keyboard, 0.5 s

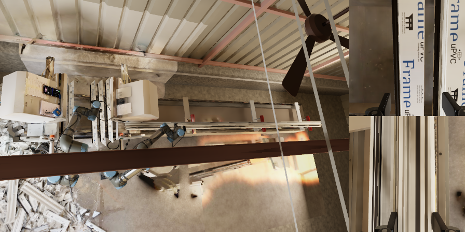R 951 2338 538, 15 92 36, 8 35 -93, 47. L 51 2461 654, 0 100 0, 99 0 13, 67. Camera 2652, 36 90 26, 93 -38 0

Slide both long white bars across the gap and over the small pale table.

R> d1 r1 s1 z41 L> x1
